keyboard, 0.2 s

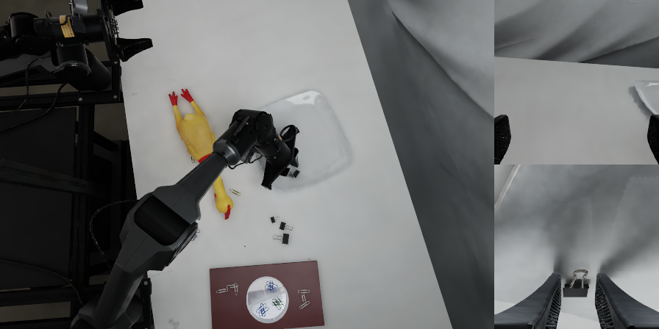R 113 733 133, 47 85 -25, 45 1 89, 25. L -233 561 429, 95 18 26, 27 -5 -96, 100. Camera 757, 0 98 19, 100 0 0

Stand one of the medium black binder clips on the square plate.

-
